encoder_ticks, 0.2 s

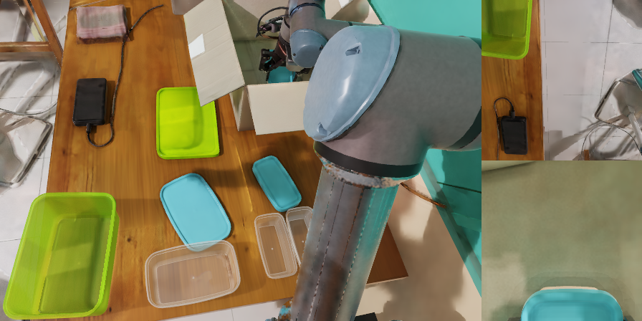R joints 77 -55 87 -129 -89 -1, 719 -329 50, 12 -2 -99, 19 98 0, 74. L joints 73 -127 113 -103 -81 -15, 371 370 413, 49 0 -87, -1 100 0, 88. Camera 65 -7 758, 48 -19 -86, -19 -98 10
2928,1421,3038,586,1030,2035,74,2877,603,3331,872,1121,1880,88

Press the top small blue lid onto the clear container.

2929,1420,3036,591,1029,2035,88,2877,603,3331,872,1121,1880,88
